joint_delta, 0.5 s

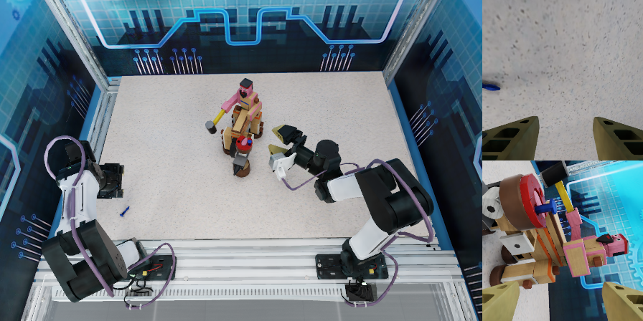R joints 20 94 25 65 -29 -80, 348 -90 157, 64 76 -7, 22 -10 97, 64. L joints 25 67 43 -45 12 -65, 241 383 94, 39 -4 -92, 92 -2 39, 41. Camera -165 -2 933, 49 1 -87, -1 -100 -2

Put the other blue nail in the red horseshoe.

R500500500500500500499 L628500480413545377501
